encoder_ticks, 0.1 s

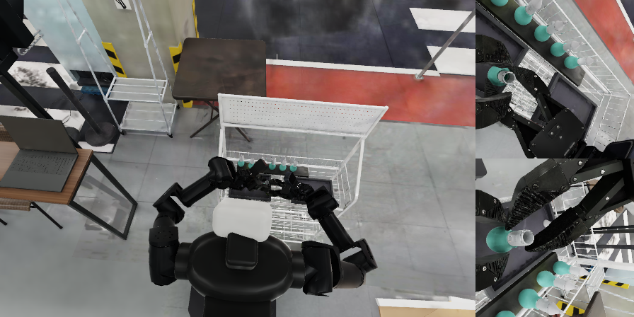R joints -9 -46 24 -108 -21 30 42, 450 -121 105, 35 74 -58, 91 -42 0, 37. L joints -45 18 -50 -106 61 74 13, 444 -120 156, 32 -58 -75, -85 -52 4, 35. Camera -101 12 1335, 50 2 -87, 7 -100 2
1944,1522,2316,814,1813,2389,2525,37,1534,2248,1480,839,2737,2889,2200,35

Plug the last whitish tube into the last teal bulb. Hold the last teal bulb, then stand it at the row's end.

1944,1522,2316,814,1813,2389,2525,0,1554,2248,1532,804,2784,2932,2268,24
